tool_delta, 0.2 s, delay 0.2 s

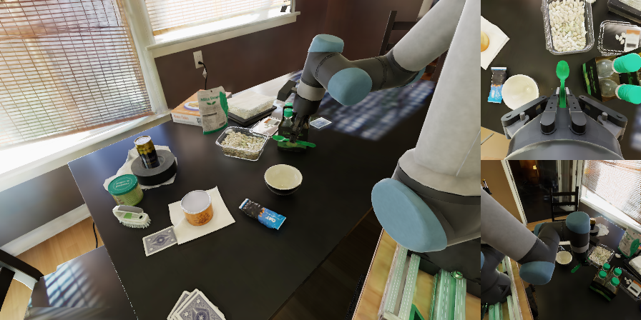R 149 423 650, -18 98 12, 47 -2 88, 11. Camera 555, -4 62 79, 100 7 0

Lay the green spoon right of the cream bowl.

R448487589497505519489
